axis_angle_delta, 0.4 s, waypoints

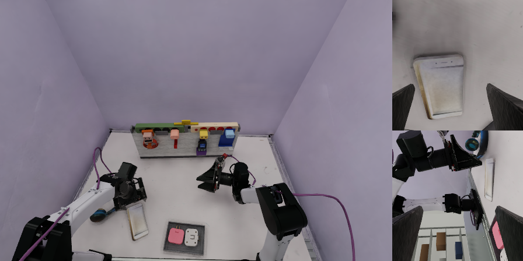R 323 -59 150, 21 98 -7, 6 -9 -99, 86. L 252 248 62, 24 2 -97, 42 -90 8, 87. Camera -46 -24 880, 69 -1 -72, 1 -100 3

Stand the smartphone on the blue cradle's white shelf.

right position: -1.7 -0.1 0.1; rotation: 0.69 0.45 0.56 6.2; gripper: 8.7
left position: -3.0 0.5 -1.6; rotation: -0.13 0.95 0.29 7.7
